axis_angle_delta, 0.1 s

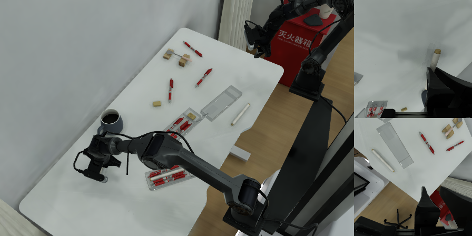R 232 -341 216, 25 -4 -97, 67 -71 20, 38. L 542 347 41, 22 -12 -97, 95 24 19, 11. Camera -26 742 1232, 30 -50 -82, -86 -51 0

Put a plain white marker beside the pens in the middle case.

right position: 0.0 0.0 0.0; rotation: -0.75 0.60 0.28 0.1; gripper: 3.8
left position: -1.4 -3.3 1.9; rotation: 0.23 0.58 -0.78 3.8; gripper: 0.0
